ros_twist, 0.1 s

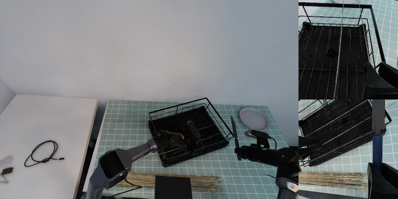R 238 -342 232, 46 22 -86, -4 -96 -27, 15. L 308 -166 159, 28 -71 -65, -93 -37 1, 16. Camera -50 53 925, 63 4 -77, 6 -100 0

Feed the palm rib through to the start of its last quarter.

right_twist: {linear: {x: 0.000, y: 0.000, z: 0.000}, angular: {x: 0.00, y: 0.00, z: 0.00}}
right_gripper: {position: 0.000}
left_twist: {linear: {x: 0.087, y: -0.208, z: 0.004}, angular: {x: -0.01, y: 0.00, z: 0.03}}
left_gripper: {position: 0.016}
